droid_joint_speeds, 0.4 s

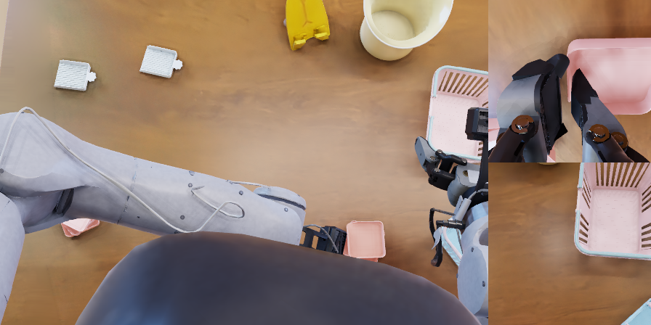R joints -89 -80 92 -127 -76 -2 65, 456 -232 226, 81 15 -57, 15 -99 -4, 121. L joints 20 -79 17 -89 31 -2 -68, 267 2 16, 0 0 -100, -100 -1 0, 1. Camera 171 13 1010, 23 6 -97, 24 -97 0

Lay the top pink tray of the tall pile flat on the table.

[0.00, 0.00, 0.00, 0.00, 0.00, 0.00, 0.00, 0.00, 0.00, 0.00, 0.01, 0.00, 0.00, -0.01, 0.00, 0.80]
